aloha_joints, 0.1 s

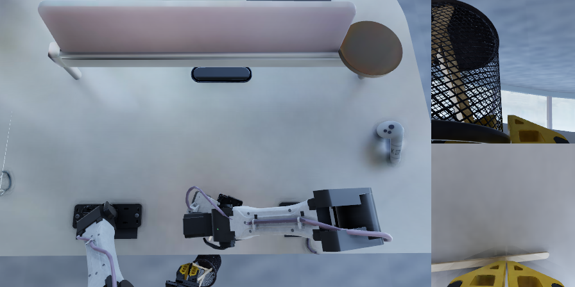R joints 94 99 55 -50 13 25, 19 -42 14, 22 -4 -97, 91 -36 22, 0. L joints -143 136 75 -58 -35 37, -161 64 -73, 67 -22 -71, 20 97 -11, 7. Camera 2 -2 846, 26 -2 -97, -1 -100 1
[-2.496, 2.379, 1.302, -1.009, -0.619, 0.642, 0.07, 1.635, 1.726, 0.959, -0.866, 0.232, 0.442, 0.00]

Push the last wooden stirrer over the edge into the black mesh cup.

[-2.496, 2.379, 1.302, -1.009, -0.619, 0.642, 0.00, 1.742, 1.787, 1.013, -0.866, 0.116, 0.498, 0.00]
